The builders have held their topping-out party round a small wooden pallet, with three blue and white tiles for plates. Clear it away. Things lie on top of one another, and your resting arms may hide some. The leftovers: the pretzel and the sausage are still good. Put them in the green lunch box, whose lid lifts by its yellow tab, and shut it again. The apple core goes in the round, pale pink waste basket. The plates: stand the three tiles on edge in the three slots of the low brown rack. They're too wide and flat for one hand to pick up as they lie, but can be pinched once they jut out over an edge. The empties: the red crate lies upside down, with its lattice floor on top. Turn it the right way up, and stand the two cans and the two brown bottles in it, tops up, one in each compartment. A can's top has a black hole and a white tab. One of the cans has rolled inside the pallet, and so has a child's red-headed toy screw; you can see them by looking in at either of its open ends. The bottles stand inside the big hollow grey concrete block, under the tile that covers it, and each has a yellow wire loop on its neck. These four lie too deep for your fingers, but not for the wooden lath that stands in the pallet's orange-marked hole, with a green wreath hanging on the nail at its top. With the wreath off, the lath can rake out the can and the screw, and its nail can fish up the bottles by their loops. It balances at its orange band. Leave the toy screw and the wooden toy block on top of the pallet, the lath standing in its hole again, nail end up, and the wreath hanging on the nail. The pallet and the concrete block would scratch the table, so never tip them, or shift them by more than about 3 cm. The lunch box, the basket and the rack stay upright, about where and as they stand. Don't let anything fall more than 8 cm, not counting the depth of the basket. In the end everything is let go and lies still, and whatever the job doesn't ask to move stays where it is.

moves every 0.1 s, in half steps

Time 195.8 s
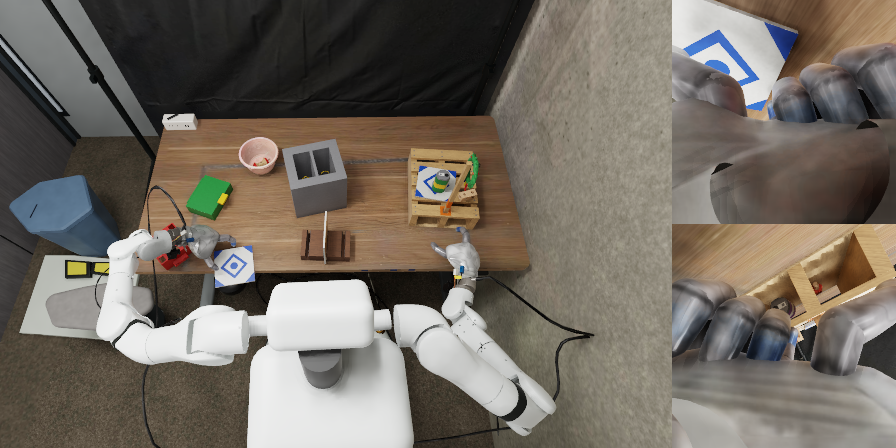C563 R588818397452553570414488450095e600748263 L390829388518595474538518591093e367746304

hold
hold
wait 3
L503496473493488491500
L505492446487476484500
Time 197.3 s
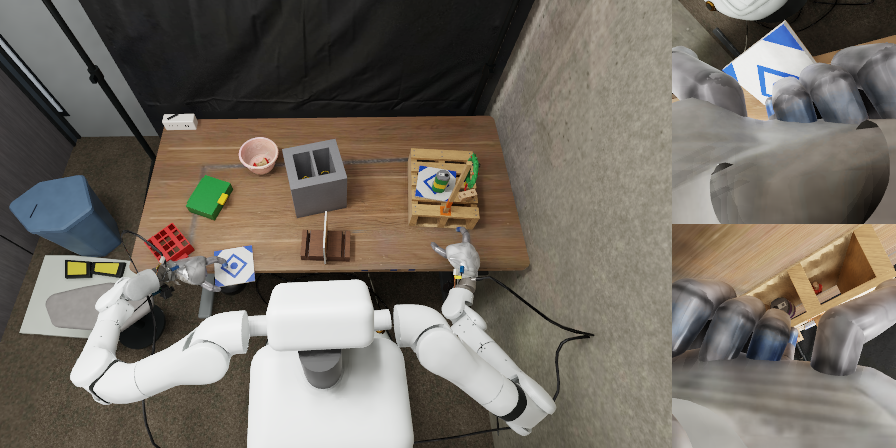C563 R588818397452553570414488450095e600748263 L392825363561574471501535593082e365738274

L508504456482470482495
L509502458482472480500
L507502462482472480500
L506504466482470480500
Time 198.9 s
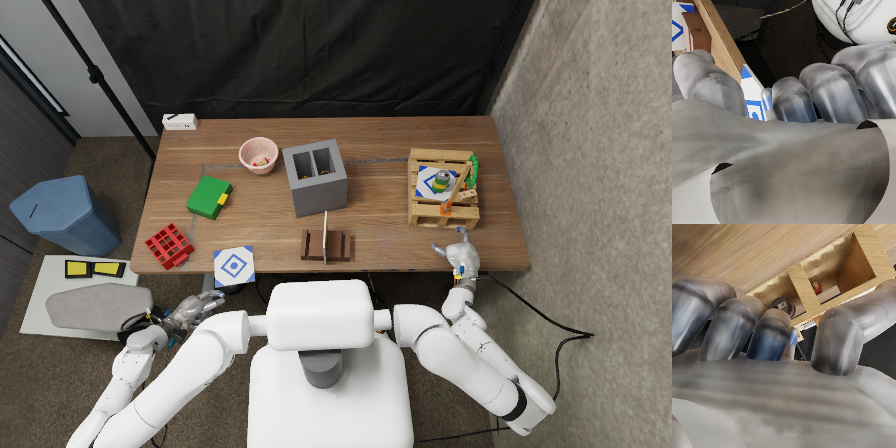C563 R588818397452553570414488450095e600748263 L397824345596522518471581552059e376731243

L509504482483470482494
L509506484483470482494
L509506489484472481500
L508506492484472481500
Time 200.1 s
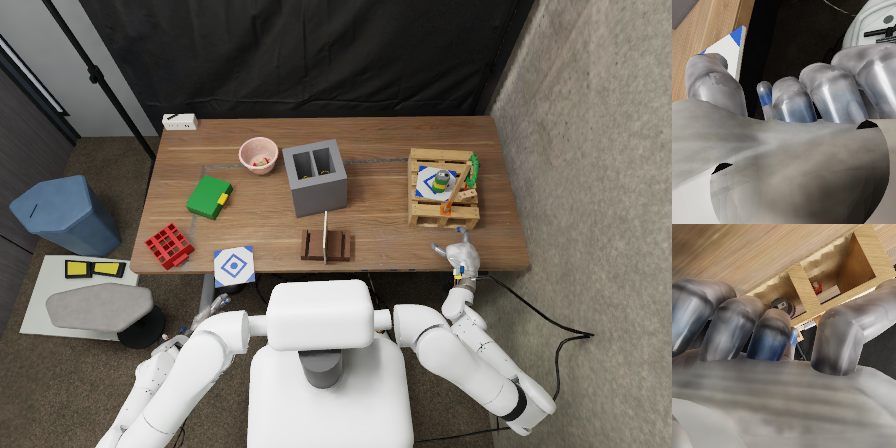C563 R588818397452553570414488450095e600748263 L399834350570501572494600505039e385738236

L503522540492484488500
L503512525496492494500
L502510520495492496500
L501514518494490493500
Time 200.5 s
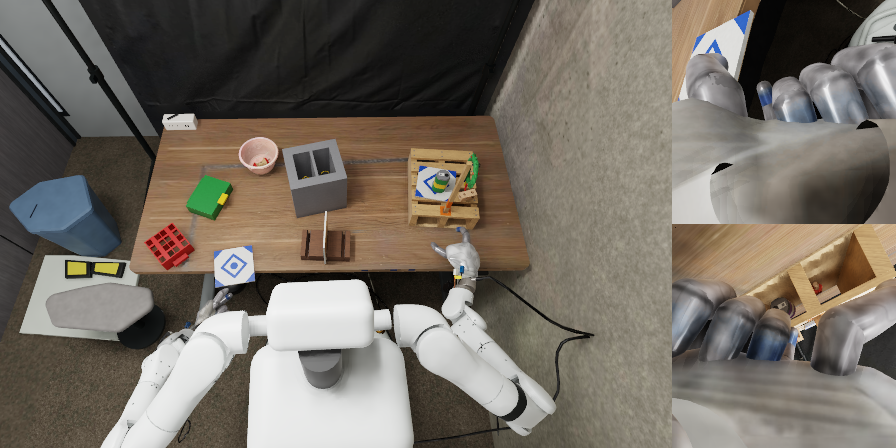C563 R588818397452553570414488450095e600748263 L399836354564501577498600501038e386742238

L506512518497492492500
L502510516496492494500
L501512513495492496500
L503510514497494497500
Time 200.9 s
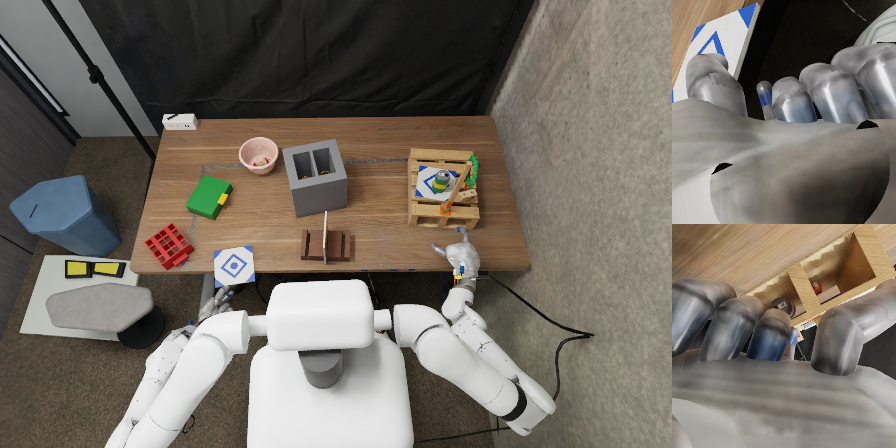C563 R588818397452553570414488450095e600748263 L399838357560501580502600498038e387745239

L503510514498494495500
L502508512498494495500
L501506507
L504504502
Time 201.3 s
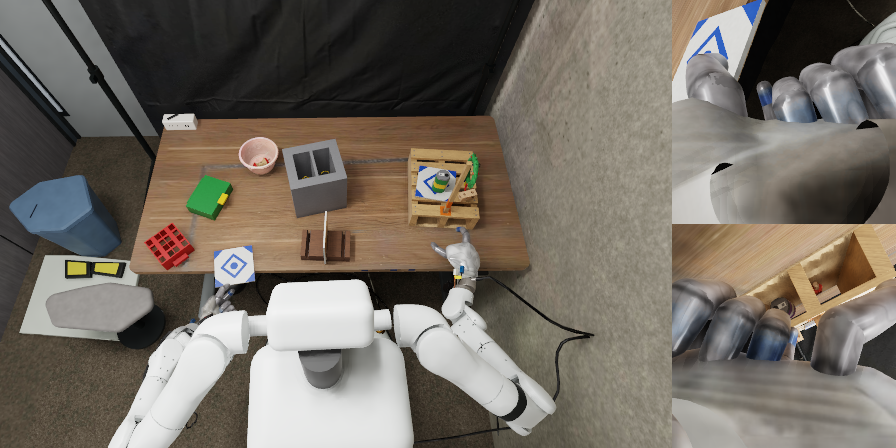C563 R588818397452553570414488450095e600748263 L399839359557500582505600497038e387748241

L503504499
hold
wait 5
L505500515
L507500529
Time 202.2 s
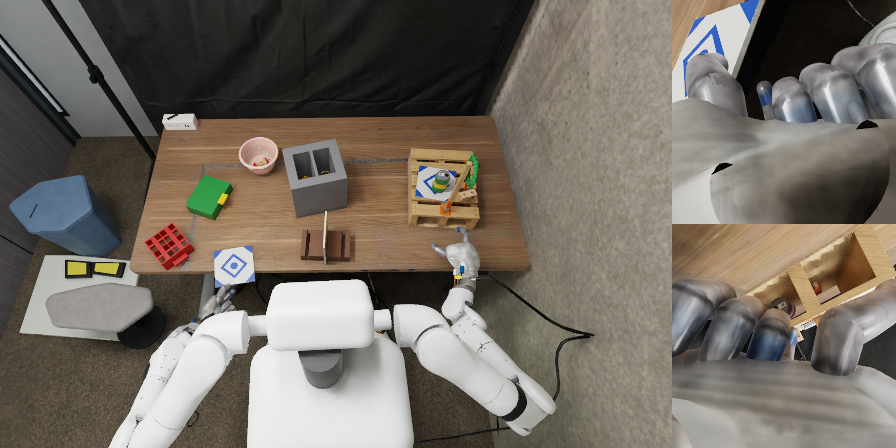C563 R588818397452553570414488450095e600748263 L399840360556501583505600496038e387748241

L509498541
L508498542
L510498543
L511496541
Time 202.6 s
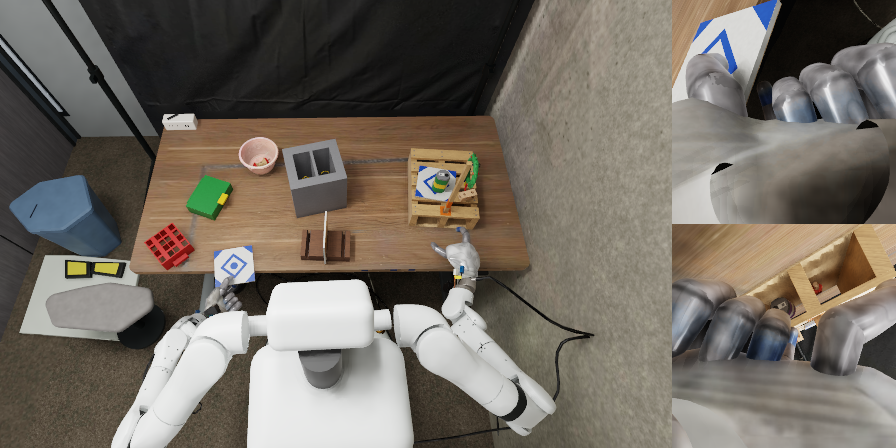C563 R588818397452553570414488450095e600748263 L401840367556500583505600496038e387752245

L506496526
L504496512500502500463
L501500503500500500463
L499500502500500500493
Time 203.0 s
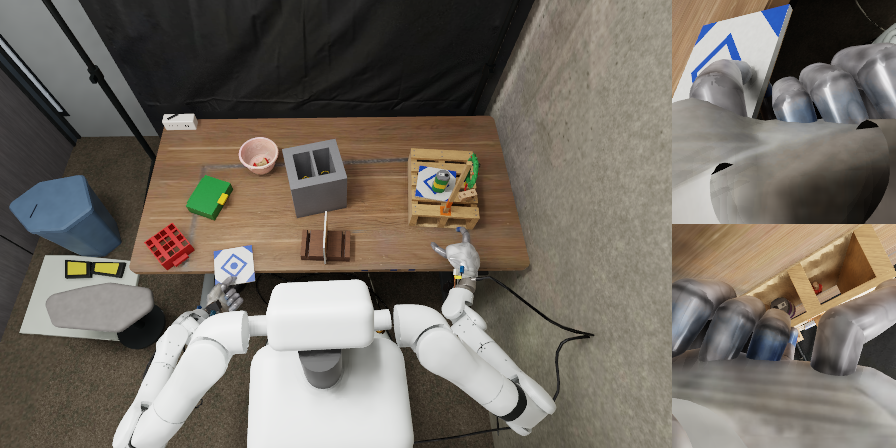C563 R588818397452553570414488450095e600748263 L402840370557500582505600496004e386754247

hold
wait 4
L499484497
L500470496
L502458496
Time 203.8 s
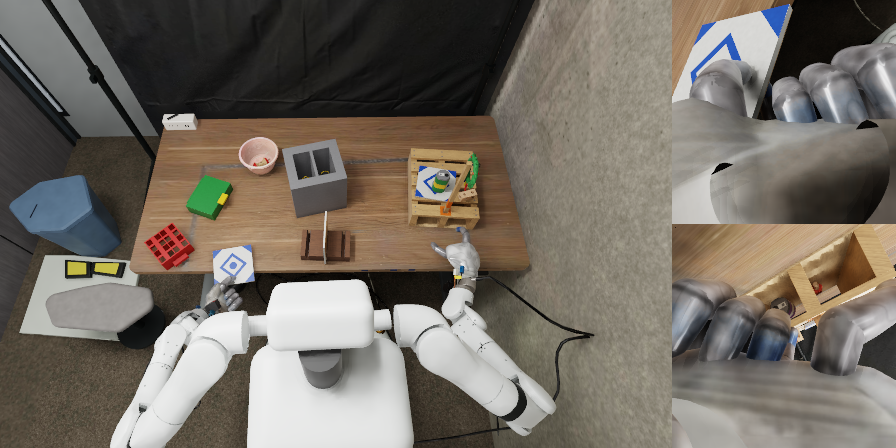C563 R588818397452553570414488450095e600748263 L402837370556501583505600496004e386752246

L502456496
L501472498
L500488500
L500496500
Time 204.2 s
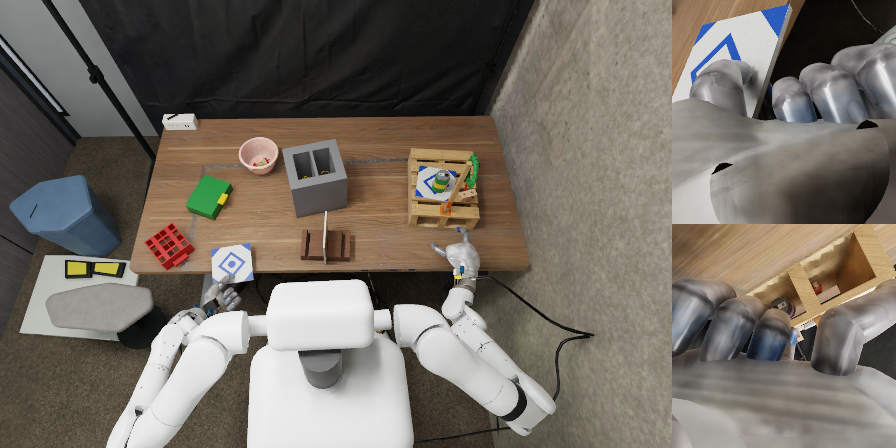C563 R588818397452553570414488450095e600748263 L402833369557501582505600496004e385750245

L502494501
L502494501
L501496503
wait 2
L512474514512504512499
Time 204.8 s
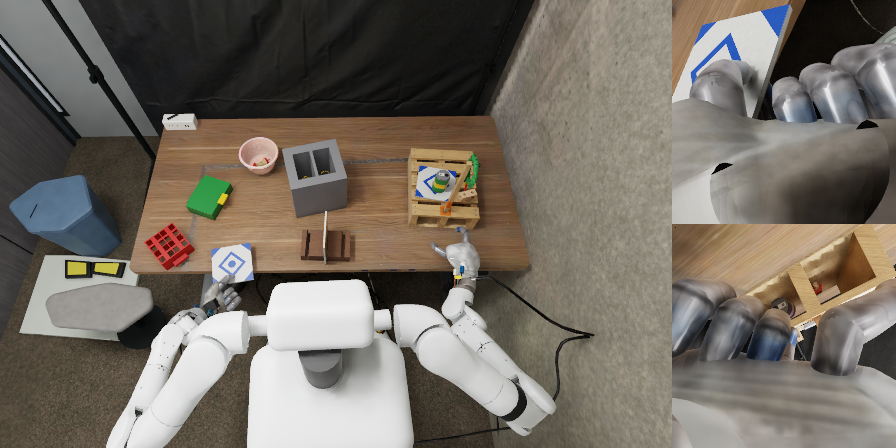C563 R588818397452553570414488450095e600748263 L402832370557501582503600497004e386750244

L522450524523508523499
L536438528527510524499
L539440527527510524499
L539440527527510524499
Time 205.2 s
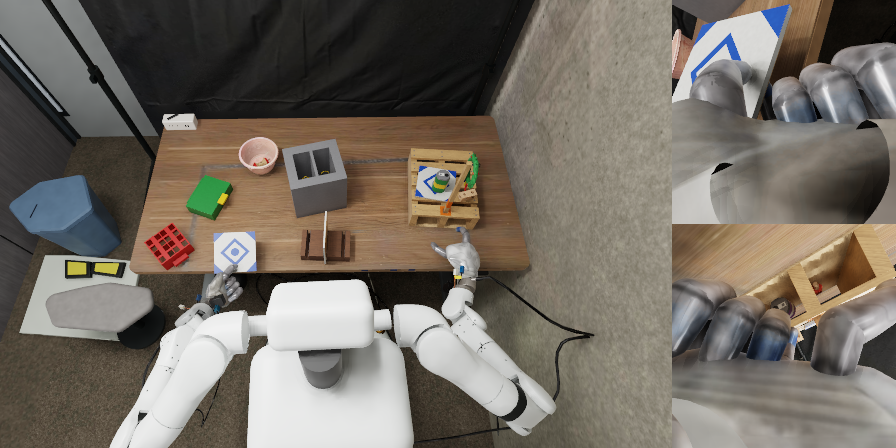C563 R588818397452553570414488450095e600748263 L407820376563497578484597517004e388749242

L537440526528510522499
L536440528529510523499
L536440528529510525499
L536440528527510524499
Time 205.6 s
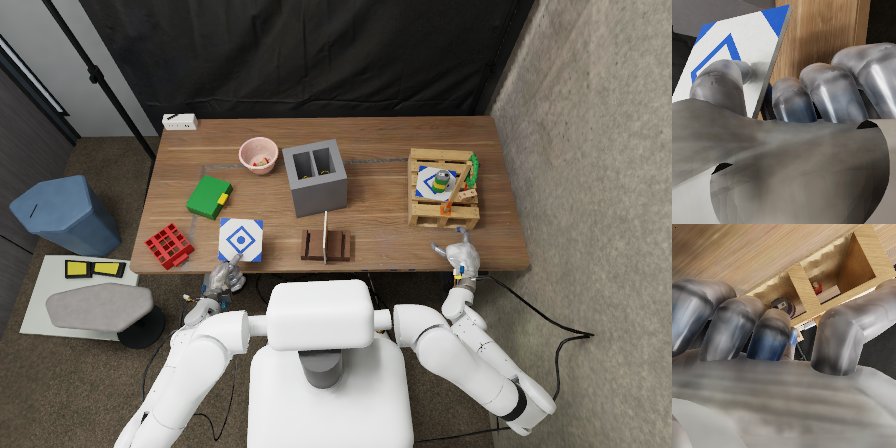C563 R588818397452553570414488450095e600748263 L413808381569495572468587537004e389750241

L535438530527510524499
L535438532529510525499
L535438532529510525499
L534438533529510525499
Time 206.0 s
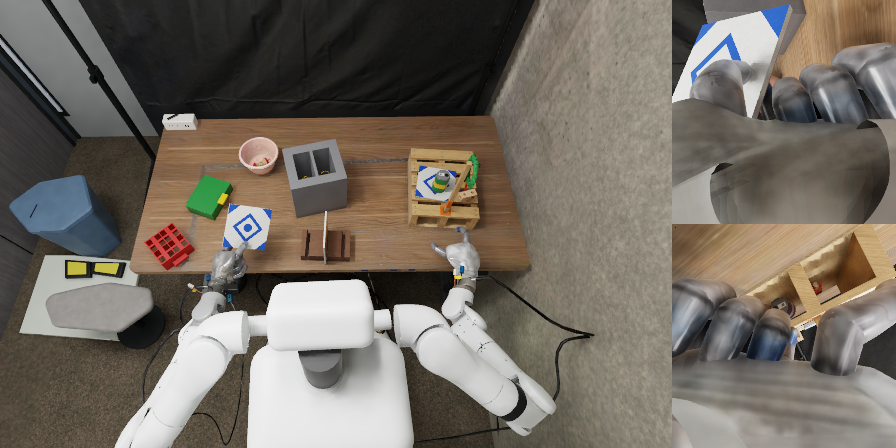C563 R588818397452553570414488450095e600748263 L418797387575495566457573553004e389752243

L534438533529510525499
L534436533529510525499
L532438533529510525499
L532436533529510525499
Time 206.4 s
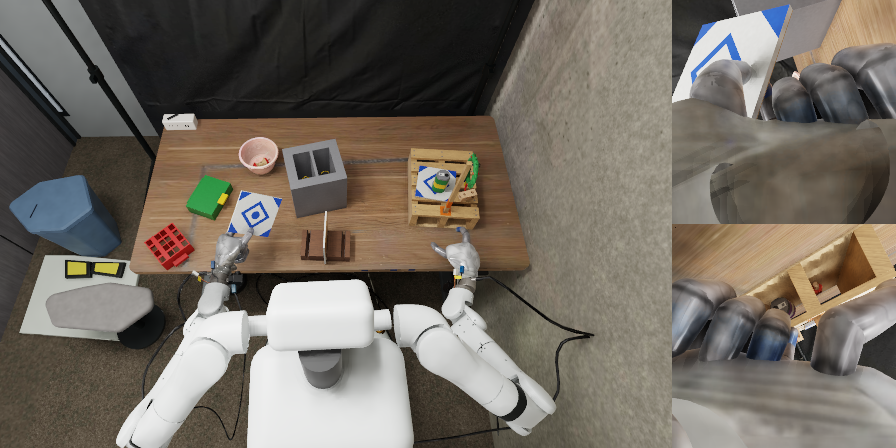C563 R588818397452553570414488450095e600748263 L425783393581498559449549571004e387756248

L529438534529510525499
L529438534528510527499
L529438534528510527499
L529436534530510527499
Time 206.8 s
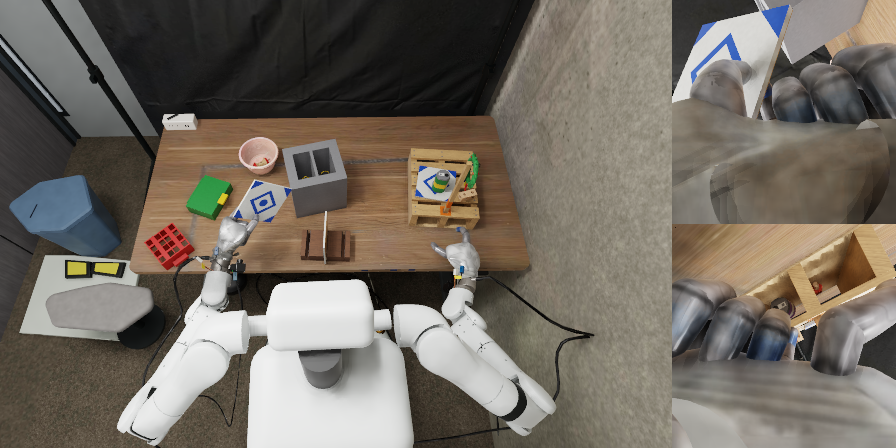C563 R588818397452553570414488450095e600748263 L431771400585503553448523582004e384759256

L529436534531510526499
L527440533529510525499
L528444531528512527499
L527450529527512529499
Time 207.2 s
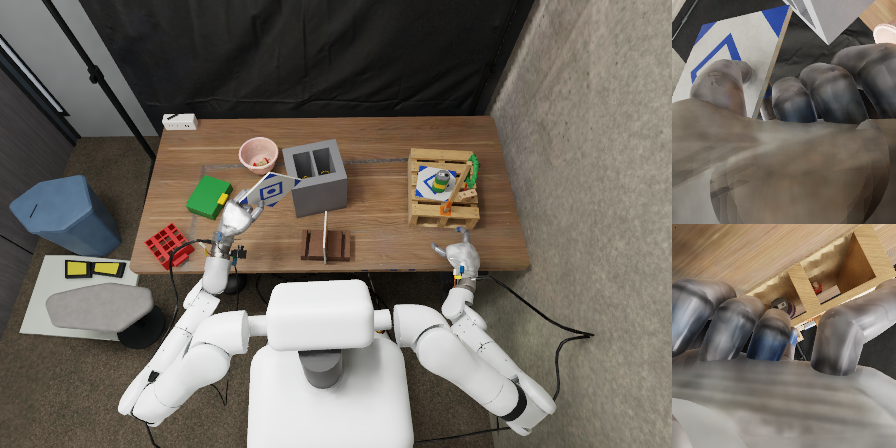C563 R588818397452553570414488450095e600748263 L437760405587510548452497588004e381761265

L526454526527512529499
L525462523527512529499
L523466523527512529499
L522474520525512530499
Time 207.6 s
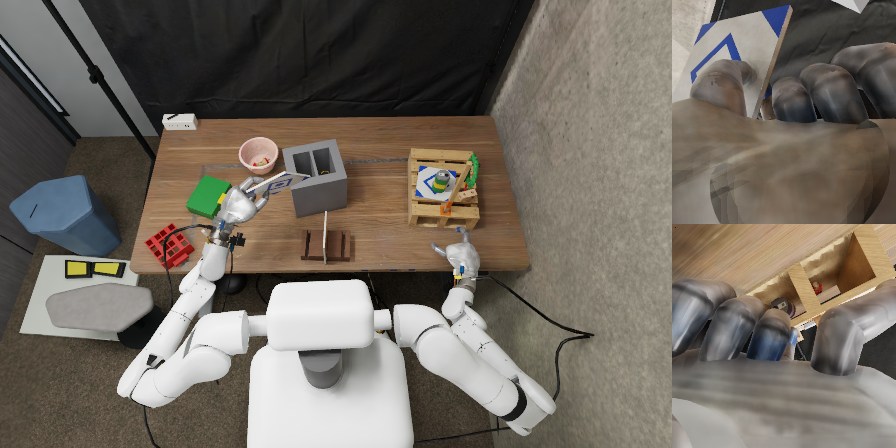C563 R588818397452553570414488450095e600748263 L442753409588519543463472589004e378761275

L521478517525512530499
L521484513525512530499
L519490512523512529499
L518496509522512531499
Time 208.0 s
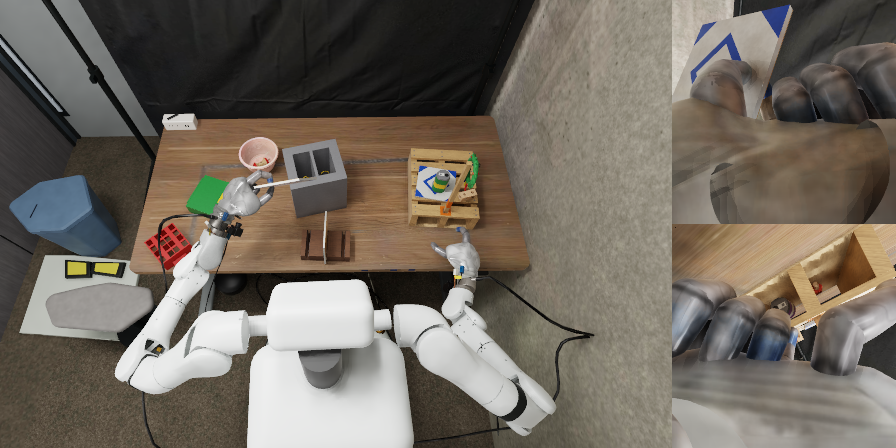C563 R588818397452553570414488450095e600748263 L447751411586532539479451585004e375760284

L516500509522512531499
L516506504522512531499
L514512502521512533499
L513518499519512532499
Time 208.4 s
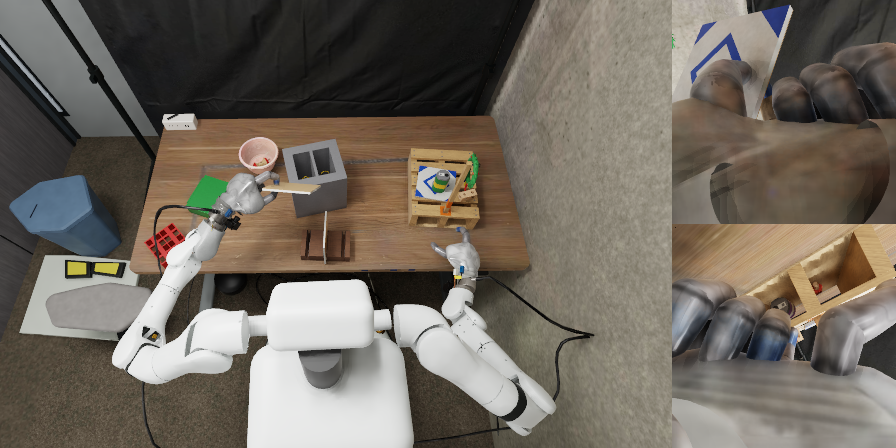C563 R588818397452553570414488450095e600748263 L450753411581545538500436577004e373757291

L512520498519512532499
L512524498519512532499
L512524496519514532499
L512526496519514532499
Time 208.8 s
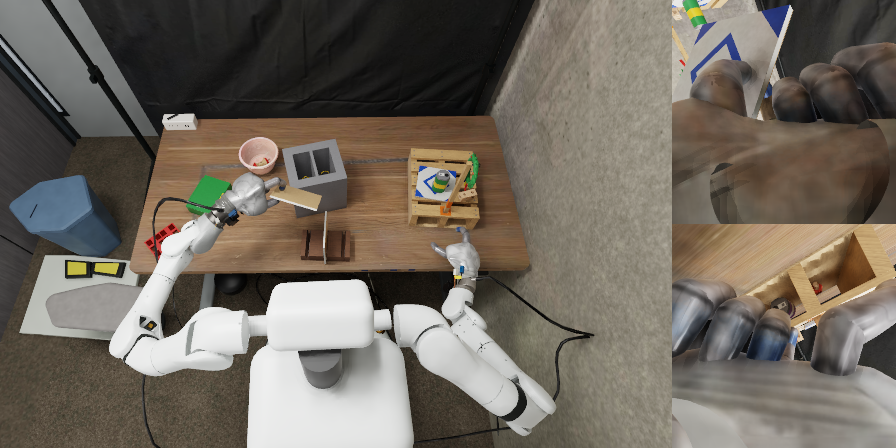C563 R588818397452553570414488450095e600748263 L453759409572559537523429567004e371755297

L512524496519512532499
L513524495519512532499
L514524493519514532499
L516524492520514530499
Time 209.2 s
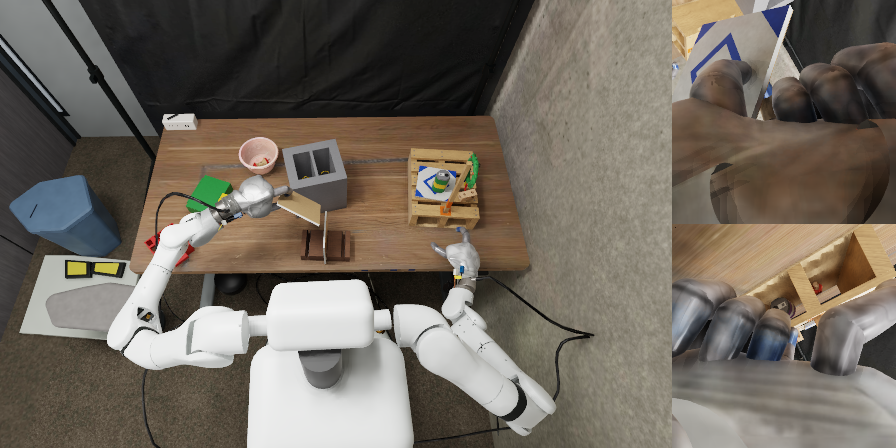C563 R588818397452553570414488450095e600748263 L455765408561568540543429556004e370752301

L516524493520512530499
L516522492519514532499
L517522490519514532499
L518522492519514532499
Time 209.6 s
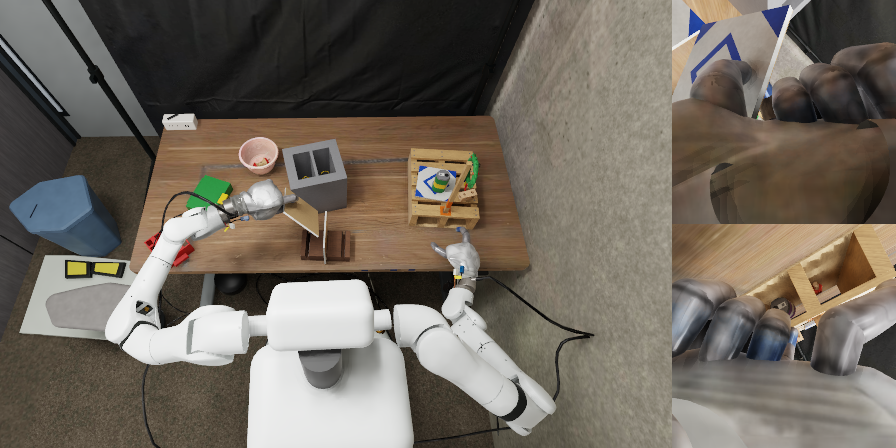C563 R588818397452553570414488450095e600748263 L458772407546576546566436540004e369750305

L519524491519514532499
L519524491519514532499
L520524489519514532499
L520526489519514532499
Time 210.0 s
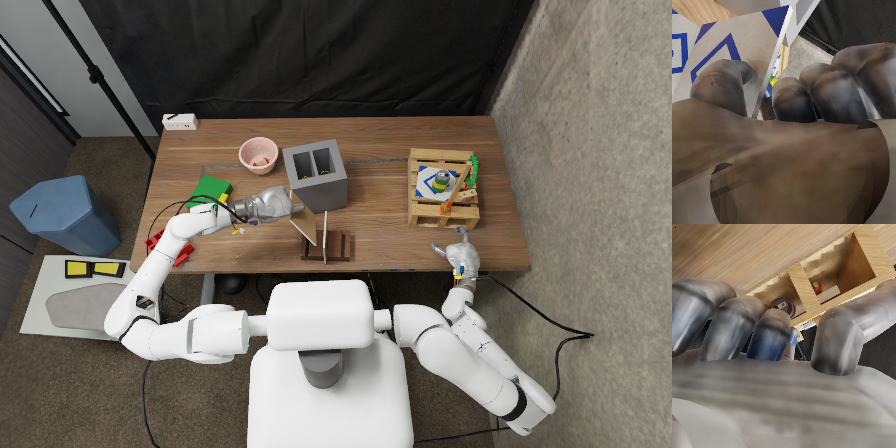C563 R588818397452553570414488450095e600748263 L461778405532579553582449525004e368748308

L520526489519514532499
L520526489519514532499
L521526487519514532499
L521526487517514531499
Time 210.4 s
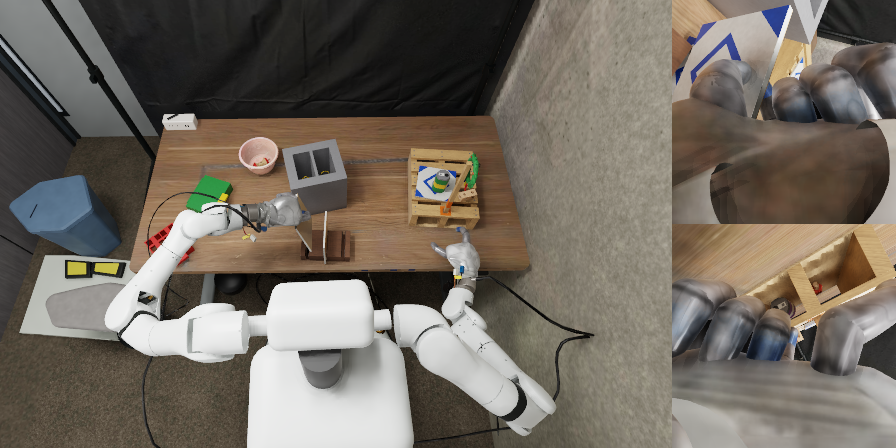C563 R588818397452553570414488450095e600748263 L463785403519577561594468512004e368747311

L521526487519516534499
L522528489517514531499
L522526489515512526499
L516518492509508515499
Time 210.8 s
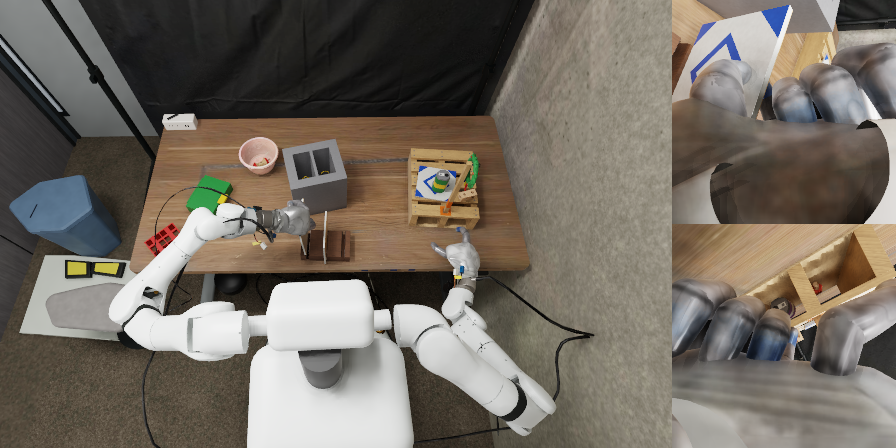C563 R588818397452553570414488450095e600748263 L465790402508573568599486503004e370747315

L513516495504506506499
L507518499
L506520496501502503499
L503520497
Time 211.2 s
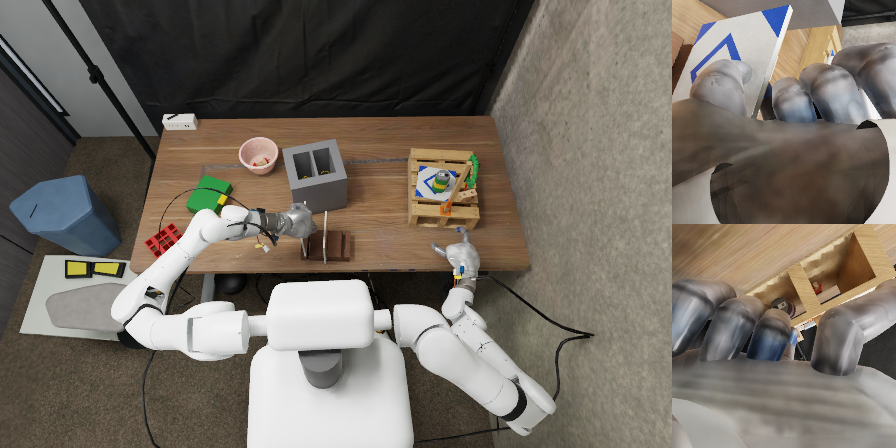C563 R588818397452553570414488450095e600748263 L466794401507571570600490500004e370748316

L503518497
L506518496500502500499
L505518498
L503516497
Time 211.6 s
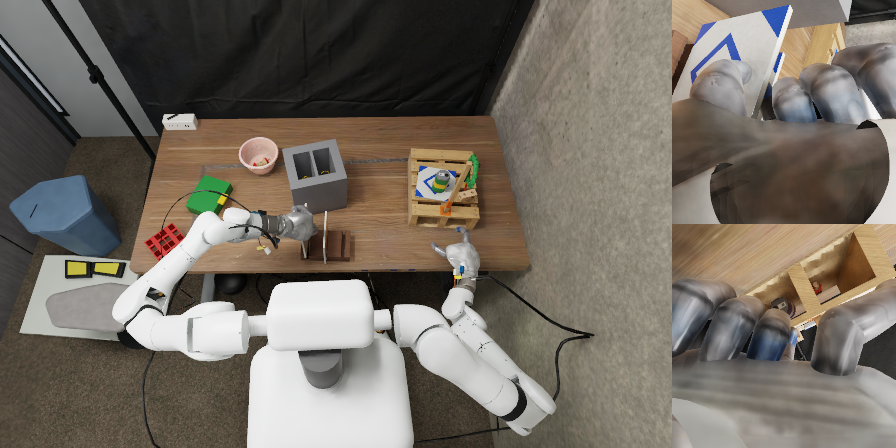C563 R588818397452553570414488450095e600748263 L467797401507571570600491499004e371749315

L503510499
L503506499
hold
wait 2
L503508499
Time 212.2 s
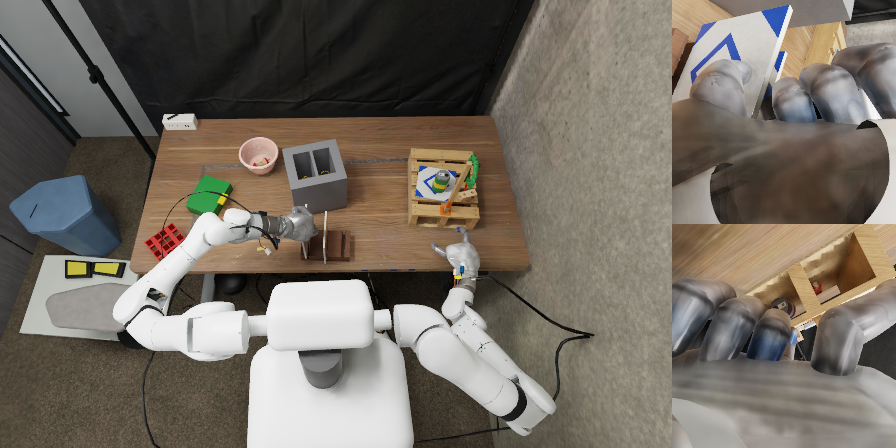C563 R588818397452553570414488450095e600748263 L467798401507571570600491499004e371750315

L502512496
L502514494
L502514496
L501516498
